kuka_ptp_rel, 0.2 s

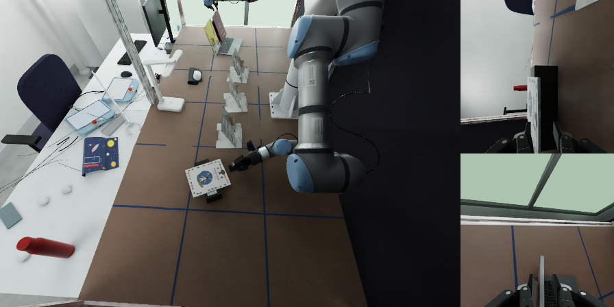R joints 93 -57 50 -109 109 79, 586 -978 242, -41 -35 -85, -91 18 36, 34. L joints -4 -78 -106 -74 -25 -60, 391 580 69, 90 39 -20, -19 -7 -98, 40. Camera 375 1096 1008, 2 -55 -84, -100 -3 0

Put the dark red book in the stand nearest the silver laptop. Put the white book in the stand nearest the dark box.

R: PTP_REL {A1 -0.36, A2 -0.67, A3 -0.64, A4 1.28, A5 0.15, A6 0.23}
R: GRIP(34.0)
L: PTP_REL {A1 -1.79, A2 -0.29, A3 1.91, A4 -5.56, A5 0.19, A6 4.30}
L: GRIP(39.4)
